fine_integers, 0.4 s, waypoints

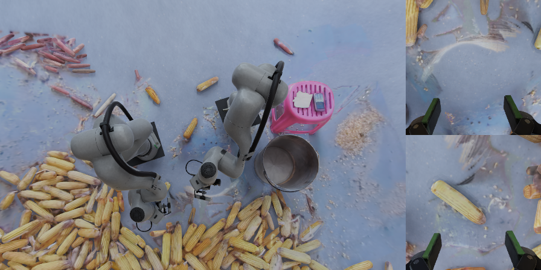R 341 -350 177, -3 10 -99, 98 -18 -5, 86. L 317 -39 269, 15 -6 -99, -50 -86 -2, 86. Camera 307 -56 1672, -18 6 -98, 32 95 0
34141,-35045,17687,-23455,-19443,-612,8560,31734,-3864,26938,30038,-8113,2442,8560

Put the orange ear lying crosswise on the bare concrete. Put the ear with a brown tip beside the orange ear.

32671,-34655,13396,-18365,-24160,122,8560,16533,-5178,18828,29541,-9993,1488,8560
